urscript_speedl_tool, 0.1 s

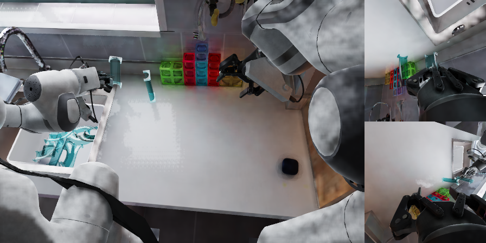R 100 717 569, -57 82 6, -79 -56 26, 88. L -314 812 714, 35 66 66, -77 -20 61, 6. Camera 1117, -5 84 53, 100 6 0

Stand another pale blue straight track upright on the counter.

speedl(in_tool([0.000, 0.000, 0.000, 0.00, 0.00, 0.00]), a=5) # right
rq_move(0) # right
speedl(in_tool([-0.054, -0.035, 0.049, 0.12, -0.17, 0.13]), a=5) # left
rq_move(255) # left
